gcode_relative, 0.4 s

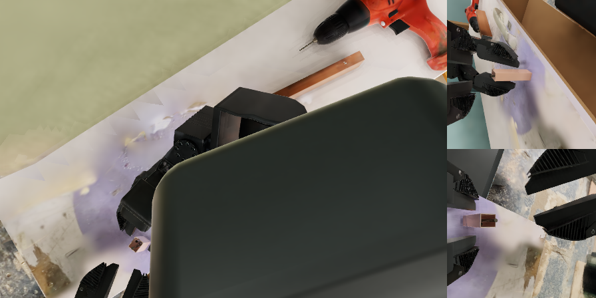R 184 157 34, -23 67 -71, 94 34 1, 35. L 146 194 124, 57 -62 -54, 74 67 0, 23. Camera 121 39 824, 14 -9 -99, -55 -84 0

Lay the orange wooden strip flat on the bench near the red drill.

T1 G91 G1 X11.0 Y-32.2 Z16.1 A2.0 B1.2 C-0.4 S36.4
T2 G91 G1 X-3.0 Y3.6 Z4.3 A0.0 B0.0 C0.0 S23.7
